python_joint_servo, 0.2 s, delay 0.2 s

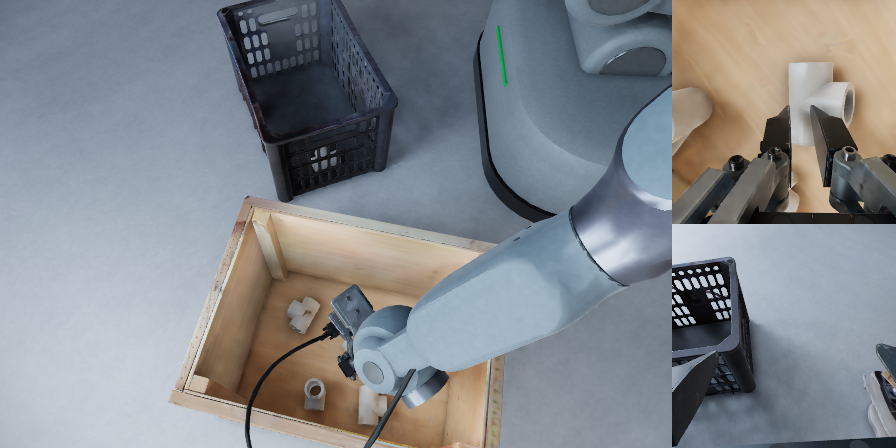R joints -126 64 69 135 33 -24 -23, 302 -332 398, 79 21 -57, 27 -96 2, 101. L joints 31 -19 57 -60 -39 2 32, 296 556 60, 14 -16 -98, -76 -65 0, 14. Camera 306 713 862, 5 -45 -89, -100 -6 -2
right.servo_j([-2.205, 1.120, 1.210, 2.365, 0.578, -0.423, -0.410])
right.gripper.move(0.101)
left.servo_j([0.546, -0.333, 0.989, -1.050, -0.683, 0.032, 0.560])
left.gripper.move(0.014)

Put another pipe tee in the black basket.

left.servo_j([0.604, -0.273, 0.988, -1.084, -0.738, -0.090, 0.542])
left.gripper.move(0.046)
